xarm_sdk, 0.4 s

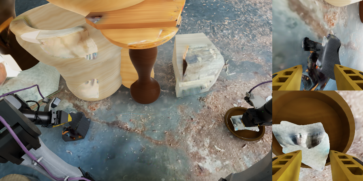R 273 -418 49, 0 1 -100, 11 -99 -1, 43. L 269 409 59, 25 -56 -79, 0 -81 58, 49. Camera -4 13 712, 56 9 -82, 5 -100 -8
right.set_servo_cartesian([273.0, -418.5, 49.4, -179.3, 0.1, 6.4])
right.set_gripper_position(394)
left.set_servo_cartesian([269.4, 408.8, 58.6, 143.4, -11.6, 8.8])
left.set_gripper_position(449)

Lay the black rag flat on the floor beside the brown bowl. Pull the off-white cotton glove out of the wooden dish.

right.set_servo_cartesian([273.1, -418.5, 49.5, -179.2, 0.2, 6.3])
right.set_gripper_position(387)
left.set_servo_cartesian([281.0, 401.2, 59.1, 143.9, -11.8, 2.0])
left.set_gripper_position(439)
